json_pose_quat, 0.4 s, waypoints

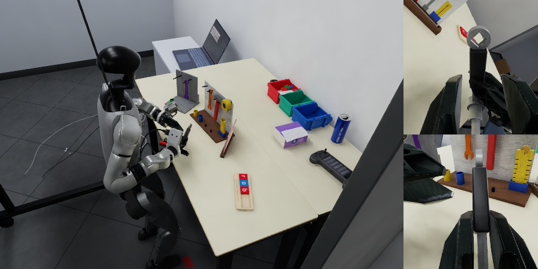R 229 -40 86, 75 65 -11, 65 -76 -6, 13. L 224 5 109, 54 -83 -16, -39 -41 82, 35. Camera -80 -961 913, 30 71 -64, 92 -39 0
{"right": {"position": [0.229, -0.040, 0.086], "rotation": [0.252, -0.706, -0.243, -0.616], "gripper": 0.013}, "left": {"position": [0.224, 0.005, 0.109], "rotation": [0.541, 0.762, -0.003, 0.356], "gripper": 0.035}}

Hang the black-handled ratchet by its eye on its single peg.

{"right": {"gripper": 0.000}, "left": {"position": [0.241, -0.024, 0.101], "rotation": [0.532, 0.766, -0.006, 0.361], "gripper": 0.036}}
